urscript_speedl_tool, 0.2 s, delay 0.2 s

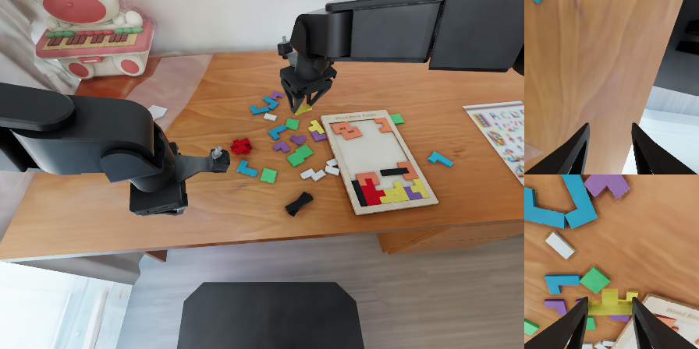R 93 396 419, -1 100 -2, 88 2 48, 43. L -150 371 164, 1 100 0, 24 0 -97, 41. Base. Camera 449, 0 87 50, 100 0 0

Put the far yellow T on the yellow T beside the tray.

speedl(in_tool([-0.029, 0.002, 0.000, -0.02, -0.01, -0.73]), a=5) # right
rq_move(163) # right
speedl(in_tool([0.000, 0.000, 0.000, 0.00, 0.00, 0.00]), a=5) # left
rq_move(144) # left
set_base([0.000, 0.000, 0.00])
